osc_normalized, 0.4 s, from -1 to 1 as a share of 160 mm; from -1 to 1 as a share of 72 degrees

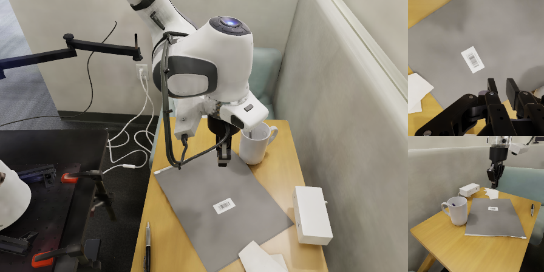R 516 75 172, 1 1 -100, 10 100 1, 19. Camera 435 -380 713, 5 70 -71, 100 -8 0

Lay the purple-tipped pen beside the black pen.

[0.201, 0.190, 0.004, 0.027, 0.078, -0.211, 0.57]
